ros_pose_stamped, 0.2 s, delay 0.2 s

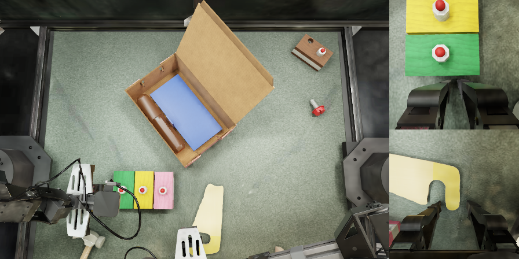R -182 6 12, 0 1 -100, -99 -10 0, 43. L -46 219 25, 0 -37 -93, -100 1 0, 7. Camera -1 2 712, 18 1 -98, 1 -100 0
right_pose: {position: {x: -0.1815, y: 0.0056, z: 0.0122}, orientation: {x: -0.743, y: 0.669, z: 0.006, w: 0.005}}
right_gripper: {position: 0.0425}
left_pose: {position: {x: -0.0463, y: 0.2193, z: 0.0247}, orientation: {x: 0.692, y: -0.696, z: 0.135, w: 0.134}}
left_gripper: {position: 0.0068}

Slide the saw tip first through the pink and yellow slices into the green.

right_pose: {position: {x: -0.1798, y: 0.0045, z: 0.0091}, orientation: {x: -0.743, y: 0.669, z: 0.003, w: 0.005}}
right_gripper: {position: 0.0000}
left_pose: {position: {x: -0.0463, y: 0.2194, z: 0.0246}, orientation: {x: 0.693, y: -0.695, z: 0.135, w: 0.134}}
left_gripper: {position: 0.0415}
